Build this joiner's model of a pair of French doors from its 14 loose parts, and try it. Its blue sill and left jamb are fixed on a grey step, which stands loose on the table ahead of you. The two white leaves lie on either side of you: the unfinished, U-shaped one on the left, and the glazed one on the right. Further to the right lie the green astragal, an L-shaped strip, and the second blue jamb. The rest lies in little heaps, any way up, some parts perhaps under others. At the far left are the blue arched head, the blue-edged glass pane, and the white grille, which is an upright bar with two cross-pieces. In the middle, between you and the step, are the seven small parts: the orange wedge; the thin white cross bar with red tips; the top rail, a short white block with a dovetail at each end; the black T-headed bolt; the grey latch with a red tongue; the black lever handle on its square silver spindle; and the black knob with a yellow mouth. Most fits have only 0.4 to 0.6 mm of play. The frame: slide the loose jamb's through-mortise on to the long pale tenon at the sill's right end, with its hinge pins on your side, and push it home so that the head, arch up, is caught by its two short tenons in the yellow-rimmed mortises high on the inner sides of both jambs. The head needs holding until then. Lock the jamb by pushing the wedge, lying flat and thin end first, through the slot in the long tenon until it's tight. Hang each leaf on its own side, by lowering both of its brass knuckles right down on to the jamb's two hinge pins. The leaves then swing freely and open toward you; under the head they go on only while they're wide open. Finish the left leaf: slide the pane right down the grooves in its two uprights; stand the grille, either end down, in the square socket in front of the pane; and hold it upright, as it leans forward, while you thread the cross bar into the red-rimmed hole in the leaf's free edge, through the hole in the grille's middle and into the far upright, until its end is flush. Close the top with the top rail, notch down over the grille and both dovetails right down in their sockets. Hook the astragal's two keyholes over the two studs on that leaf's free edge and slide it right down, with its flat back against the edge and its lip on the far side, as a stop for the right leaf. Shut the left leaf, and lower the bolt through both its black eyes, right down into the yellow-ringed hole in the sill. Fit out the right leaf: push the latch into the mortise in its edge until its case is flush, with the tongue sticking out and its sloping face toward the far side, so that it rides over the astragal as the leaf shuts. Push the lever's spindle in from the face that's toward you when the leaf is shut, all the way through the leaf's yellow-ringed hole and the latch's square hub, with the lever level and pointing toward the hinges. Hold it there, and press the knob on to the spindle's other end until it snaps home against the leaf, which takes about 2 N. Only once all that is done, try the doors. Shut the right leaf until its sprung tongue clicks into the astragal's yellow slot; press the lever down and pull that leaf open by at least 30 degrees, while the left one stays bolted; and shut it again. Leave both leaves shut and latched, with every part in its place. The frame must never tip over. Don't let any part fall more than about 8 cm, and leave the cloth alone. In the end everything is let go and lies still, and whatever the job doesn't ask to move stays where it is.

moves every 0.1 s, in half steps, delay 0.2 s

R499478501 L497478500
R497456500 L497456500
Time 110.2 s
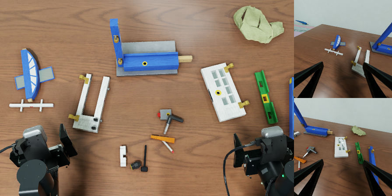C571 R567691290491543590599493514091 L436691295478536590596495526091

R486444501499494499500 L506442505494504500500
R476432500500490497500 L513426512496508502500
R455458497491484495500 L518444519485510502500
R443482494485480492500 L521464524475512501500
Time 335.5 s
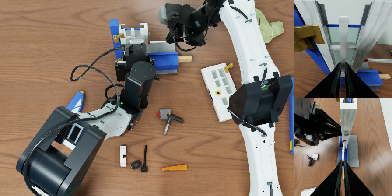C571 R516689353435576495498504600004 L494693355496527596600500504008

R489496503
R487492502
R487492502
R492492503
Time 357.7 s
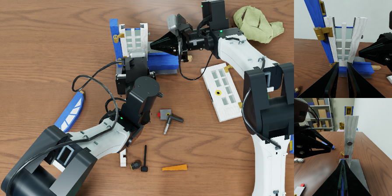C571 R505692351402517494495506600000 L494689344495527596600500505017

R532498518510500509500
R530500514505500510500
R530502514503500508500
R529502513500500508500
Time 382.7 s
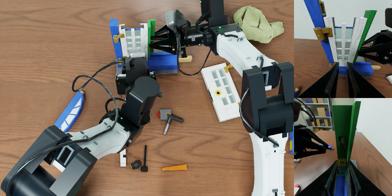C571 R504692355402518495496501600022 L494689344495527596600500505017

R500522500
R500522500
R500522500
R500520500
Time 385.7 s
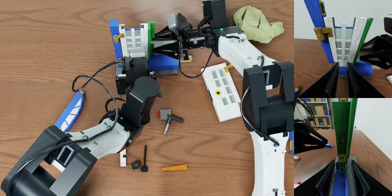C571 R507696355402520498498504600037 L494689344495527596600500505017

R531452501507506504500
R533450500507506504500
R531444504510506504500
R523440505510504504500
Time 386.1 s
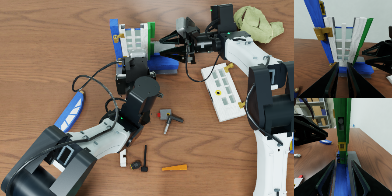C571 R512700355402520501502507600037 L494689344495527596600500505017

R520440505510504504500
R521440503510504504500
R526440504510506504500
R526440504510506504500
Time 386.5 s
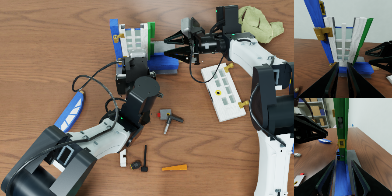C571 R515700355402520503504507600037 L494689344495527596600500505017

R520440505509504502500
R513442504509502502500
R510444504509502502500
R509442505510502504500
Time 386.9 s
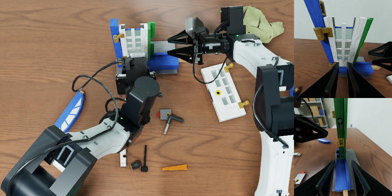C571 R517699355402520505506506600037 L494689344495527596600500505017

R509442505510502504500
R507444504509502502500
R507450504509500502500
R504468501
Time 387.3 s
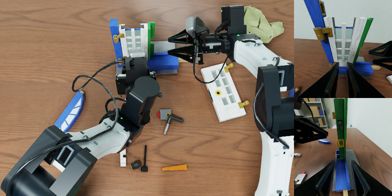C571 R517697355402520506507505600037 L494689344495527596600500505017

R501488501
R500496503
R499496501
R500496503
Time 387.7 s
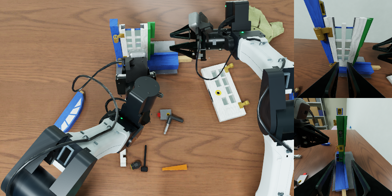C571 R518692355402519507507503600037 L494689344495527596600500505017

R499496504
R499496504
hold
hold
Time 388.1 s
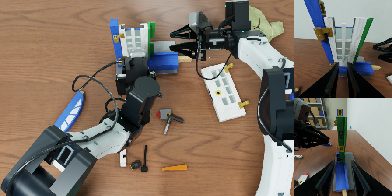C571 R518692355402519506507503600037 L494689344495527596600500505017

hold
hold
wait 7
R514504491497508497500 L503512476491504498517
R526506483494514495500 L508522453483510495517
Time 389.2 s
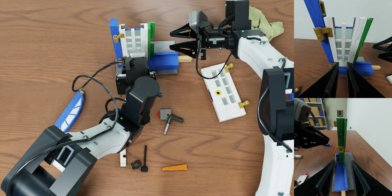C571 R518691355402518506507502600037 L494689344495527596600500505017

R538510470485520492500 L511530429477512493508
R541504470484524488500 L516528420477514487500
R537498471487524488500 L515530421477512487500
R529498477488520489500 L515532421477510487500
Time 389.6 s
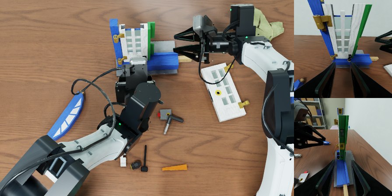C571 R522693353403520511512502599037 L495693336499536593600501501033

R524504479488518492500 L513534420475508488500
R523508480488516492500 L513536417474508490500
R518510484488514492500 L511536416474506490500
R511506488491510495500 L511538416475504491500
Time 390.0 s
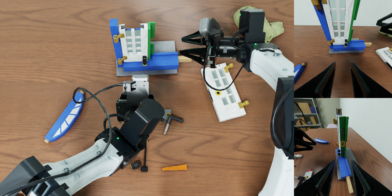C571 R526691351405524518520504598037 L497698323506549587600499494033

R508504488493506496500 L509538419475502491500
R505506488493506496500 L507538418476500494500
R505506488494506497500 L504536418476498497500
R505506488494504497500 L504530433481496497500
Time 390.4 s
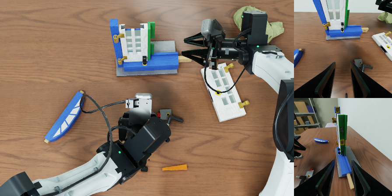C571 R527691350405525521522505597037 L499704310510561579599497490033

R504502493496504499500 L506526443484494497500
R504500496 L505522450486494498500
R501500496 L507518460490494499500
L506512470494494497500
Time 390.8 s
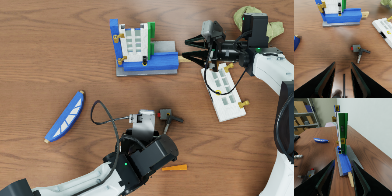C571 R527692349406527522524507597037 L500709298509570571599498489033

L503510476496494499500
L498510479494494500500
L496510483496494502500
L498508485
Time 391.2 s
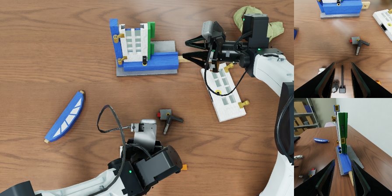C571 R528692349406527522525508597037 L501711292509573568599497490033

L499508486497496503500
L499508486497496503500
L498508487
L501506493
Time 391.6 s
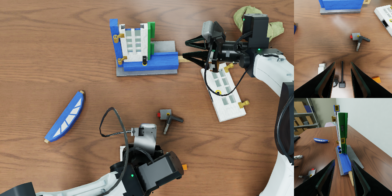C571 R528692349406527522525507597037 L501712289509575566599497490033

L497506497
L494506500500496506500
L496504502500498506500
L496504502
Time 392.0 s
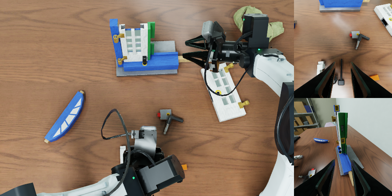C571 R528692349406527522525507597037 L501713288509575565600496491033

hold
hold
hold
L502496504
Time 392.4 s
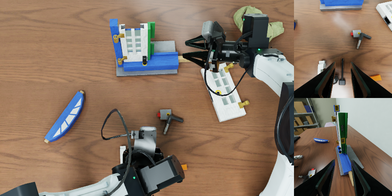C571 R528692349406527522525507597037 L500714287507576565600498491033

L503496503
L503496503
hold
hold
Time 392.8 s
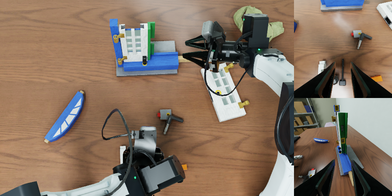C571 R528692349406527522525507597037 L500714288507575566600498492033

hold
hold
L490514502497498503490
L482524502497498506490
L479526502497498506495
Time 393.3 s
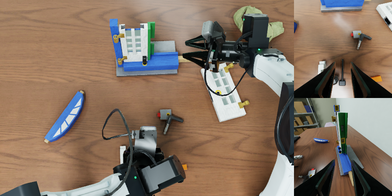C571 R528692349406527522525507597037 L501713288507575566600499492031

L486526504
L487530505499500501500
L485530505
L483528504
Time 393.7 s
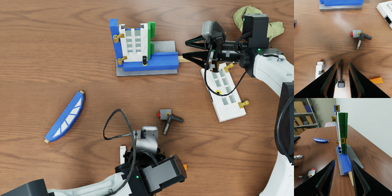C571 R528692349406527522525507597037 L502715289508575566600497492024

L483528504497500506500
L486528504
L483528504
L480530504497502506500
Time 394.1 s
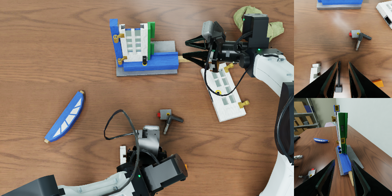C571 R528692349406527522525507597037 L503717289508574566600497492024

L479526502497502506500
L474524498496502507500
L474520496496500507500
L476518497495500506500
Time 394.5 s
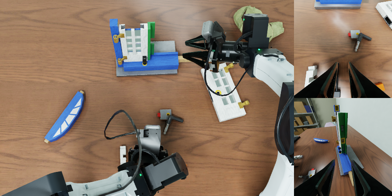C571 R528692349406527522525507597037 L504719290509574567600496491024

L476518497495500506500
L476518497495500506500
L483514495
L493508496
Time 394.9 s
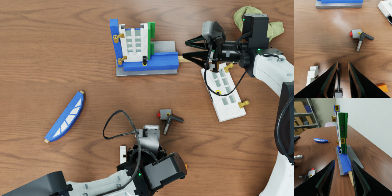C571 R528692349406527522525507597037 L502719290507574567600498492024

L497504497
hold
hold
hold
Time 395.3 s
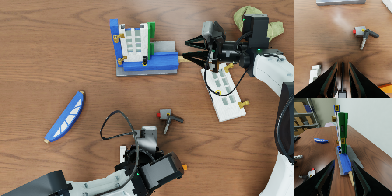C571 R528692349406527522525507597037 L501721290506575565600499491024

hold
L501502501
L502506504
L499512504
L497518503
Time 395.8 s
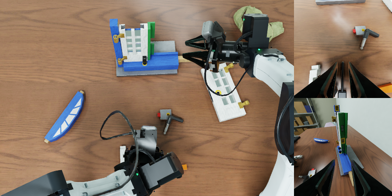C571 R528692349406527522525507597037 L501721290507575565600498491024

L496520502
L496520502
L496518502
L497516500
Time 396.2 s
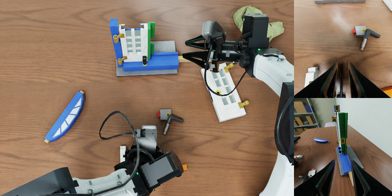C571 R528692349406527522525507597037 L501723291508575566600498491024

L497510500
L497508500
L497506500
L497506497
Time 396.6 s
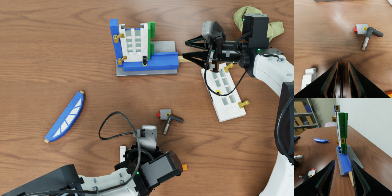C571 R528692349406527522525507597037 L501725291507575565600498491024

L497504497
L497504497
L499504499
L499504499
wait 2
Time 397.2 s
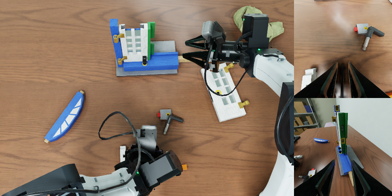C571 R528692349406527522525507597037 L501725291507575565600499491024

hold
L500500500501500499477
L500500500501500499477
L500500500500500500493
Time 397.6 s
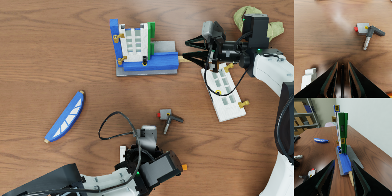C571 R528692349406527522525507597037 L501725291507575565600499491016

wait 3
L517474499504500493497
L533448500506502487497
L541434502508502483497
L544424502509502481497
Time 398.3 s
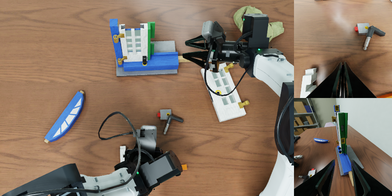C571 R528692349406527522525507597037 L500725291506576565600499491005

L537422498508500483497
L524432503505494483497
L522438514503490479497
R485502481511494497500 L518454519502488477497
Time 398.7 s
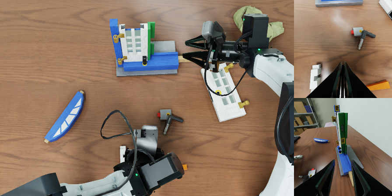C571 R528692349406527522525507597037 L502718289508575565599498490005

R470504462521490495500 L511468518499488477497
R466506445532488491500 L504480517496488478497
R463510437539486490500 L499486513493488478497
R469514436543488488500 L499488510493488478497
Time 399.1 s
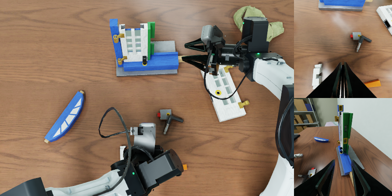C571 R525692344406526521522498598037 L501715291510575565599491495005

R474516439546492488500 L499490510490488478497
R474518439546492488500 L505488513492488476497
R474520439543494488500 L506486514492488474497
R474522439542494489500 L508484515493488472497
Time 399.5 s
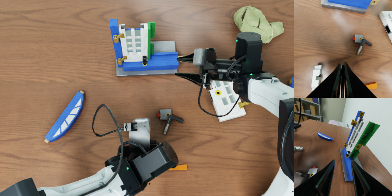C571 R521692334405524521515475596037 L500715293512577563599484501005

R474522439542496489500 L506484514493488472497
R476522443539496490500 L508484515491488471497
R478522447538498491500 L506484517490488469497
R482520454535500491500 L506482517490486469497
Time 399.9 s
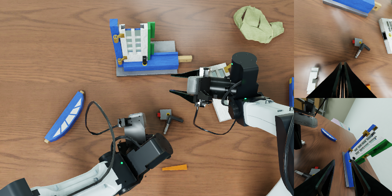C571 R517694322405521521508451587037 L500714295516578560596474508005

R484522458531502493500 L506482517489486468497
R487522464528502493500 L508482518490486467497
R488526465525504493500 L508480521490486464497
R489522468525504493500 L509480519490486461497
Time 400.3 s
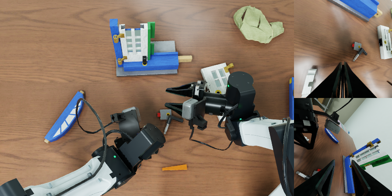C571 R513695313404518522505433574037 L499714298521579558591463517005

R489518471527504494500 L511480521488486460497
R490516478521506495500 L508492518485486460497
R492520482515506495500 L505502518481486461497
R495522493507506495500 L505502518480486460497
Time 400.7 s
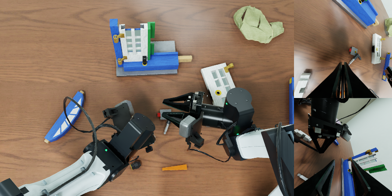C571 R511695306404514523503421561037 L499713303529577556582449527005

R497522503501508496500 L508500518481486458497
R499524507496508496500 L509492519482486454497
R500526508494506495500 L510490522482488454497
R500526508493506496500 L508490524482488451497
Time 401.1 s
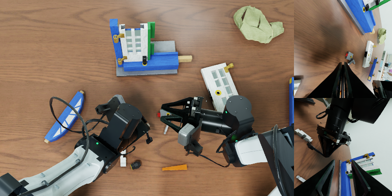C571 R510694303403512523503416555037 L498713308539574555568437537005

R500524508493506496500 L510490525483490450497
R500520506493506496500 L510490522483490450497
R500512506 L510490522482492449497
R500508503 L510488522483494450497
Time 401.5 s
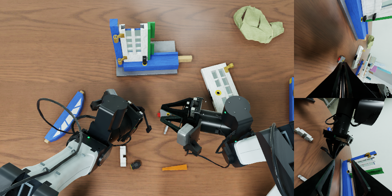C571 R510696304404513525503417556037 L498711314550565557547424546005

R500506500 L508488521484496453497
L510492509486500465497
L509492505487500469497
L509490508490500472497
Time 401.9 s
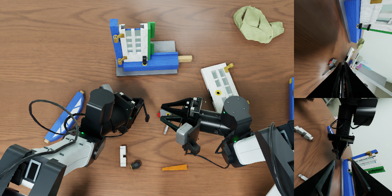C571 R510697304405515526503418557037 L497710320561555558526418551005

L506490511492500474497
L505492510492500476497
L505490510492502476497
L505490513493502478497
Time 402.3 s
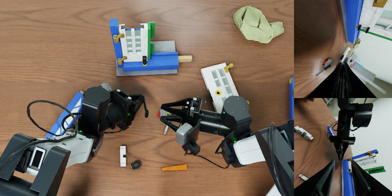C571 R510697304405515526503418557037 L498709322566548557515417553005

L506490511495502479497
L507490507495502485497
L506488503497502489497
L506488503498502493497
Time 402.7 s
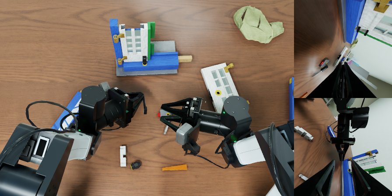C571 R510698304405515526503418557037 L498709324569544557507417555005

L504488504500502494497
L504488504500504494497
L503488506
L503490506
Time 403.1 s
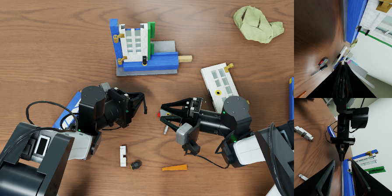C571 R510698304405515526503418557037 L498709324570543556505418557005

L505490507
L505492507
L502494507
hold
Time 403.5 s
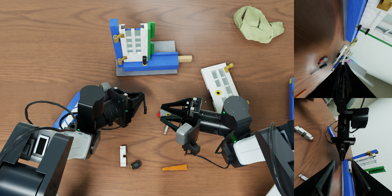C571 R510698304405515526503418557037 L498709324572542555504418557005

hold
hold
hold
R495498506
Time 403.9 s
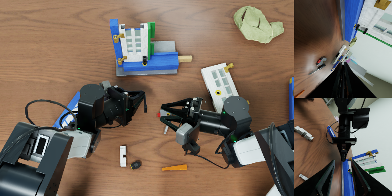C571 R510698304405515526503418557037 L499708325572541555504417556005

R489496509
R486492512
R485492513
R484492515501502501500
R487492515
